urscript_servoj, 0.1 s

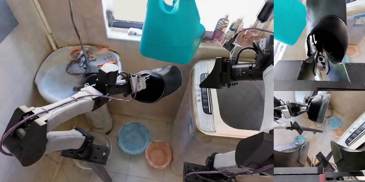R joints -9 79 91 -82 -53 -29, 248 -182 787, 33 76 -57, 61 -63 -49, 69. L joints -24 60 31 8 26 44, 291 80 660, 58 -74 -33, -77 -36 -53, 21. Camera -200 -7 1288, 58 12 -80, 19 -98 0
servoj([-0.1492, 1.3736, 1.5849, -1.4330, -0.9180, -0.5073]) # right
rq_move(53) # right
servoj([-0.4241, 1.0510, 0.5435, 0.1322, 0.4559, 0.7664]) # left
rq_move(192) # left

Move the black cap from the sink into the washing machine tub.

servoj([-0.4559, 1.0644, 0.5592, 0.2508, 0.6106, 0.8131]) # left
rq_move(255) # left
